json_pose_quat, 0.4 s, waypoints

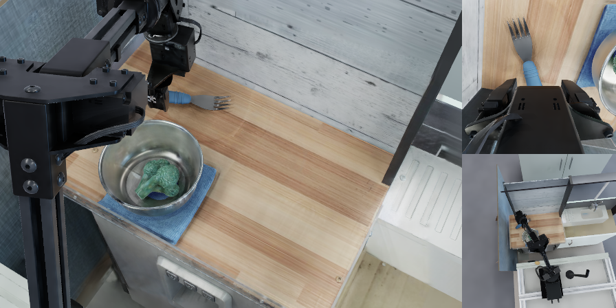R 375 143 49, -1 1 -100, -98 -19 1, 51. Camera 14 -139 606, 47 25 -85, 47 -88 0
{"arm": {"position": [0.375, 0.143, 0.049], "rotation": [0.001, 0.772, -0.635, -0.006], "gripper": 0.051}}

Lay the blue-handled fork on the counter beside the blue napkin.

{"arm": {"position": [0.376, 0.145, 0.020], "rotation": [-0.001, 0.773, -0.635, -0.005], "gripper": 0.052}}
